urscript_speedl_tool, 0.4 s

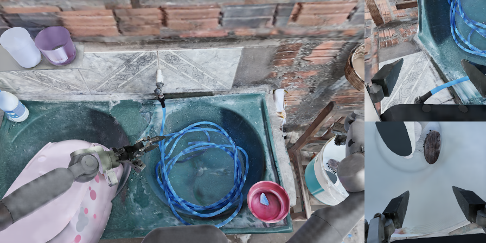R 753 1191 419, 40 91 -11, 49 -10 87, 69. L -97 973 409, 82 35 45, -39 92 -1, 88. Camera 1124, -1 89 45, 100 2 0

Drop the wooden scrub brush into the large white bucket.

speedl(in_tool([-0.049, 0.011, -0.195, 0.00, 0.00, 0.00]), a=5) # right
rq_move(51) # right
speedl(in_tool([0.000, 0.000, 0.000, 0.00, 0.00, 0.00]), a=5) # left
rq_move(0) # left
